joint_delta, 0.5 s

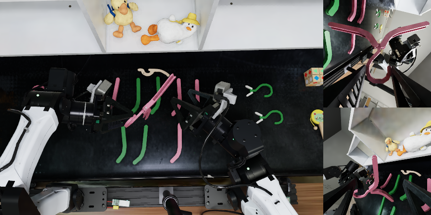R joints 22 44 14 23 -23 41, 257 -79 227, 71 69 -11, 45 -57 -69, 86. L joints -4 81 50 -55 73 -17, 216 71 190, -5 -95 -29, 23 -30 93, 46. Camera 67 -9 891, 24 -2 -97, -2 -100 1

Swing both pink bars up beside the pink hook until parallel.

R463523536421430425501 L565609541426510946454
